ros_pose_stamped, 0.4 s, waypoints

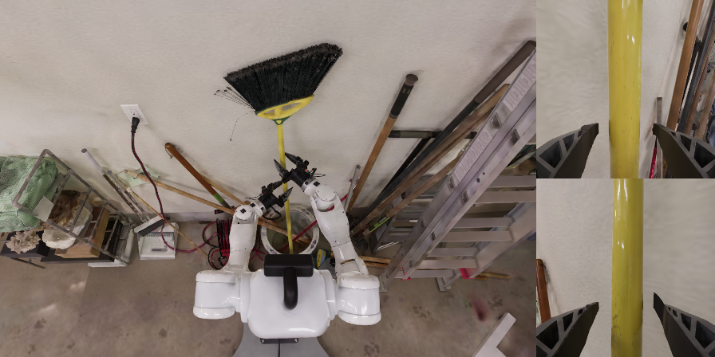R 583 11 979, 72 70 2, 70 -72 -5, 56. L 546 -18 799, 65 -76 -2, -74 -64 20, 56. Camera -116 38 2053, 49 2 -87, 3 -100 -1
right_pose: {position: {x: 0.5832, y: 0.0108, z: 0.9794}, orientation: {x: -0.655, y: -0.248, z: -0.655, w: 0.284}}
right_gripper: {position: 0.0556}
left_pose: {position: {x: 0.5464, y: -0.0183, z: 0.7989}, orientation: {x: 0.675, y: -0.230, z: 0.604, w: 0.356}}
left_gripper: {position: 0.0558}

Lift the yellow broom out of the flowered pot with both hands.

right_pose: {position: {x: 0.5837, y: 0.0123, z: 0.9800}, orientation: {x: -0.656, y: -0.246, z: -0.656, w: 0.282}}
right_gripper: {position: 0.0000}
left_pose: {position: {x: 0.5477, y: -0.0199, z: 0.7996}, orientation: {x: 0.673, y: -0.229, z: 0.606, w: 0.356}}
left_gripper: {position: 0.0000}
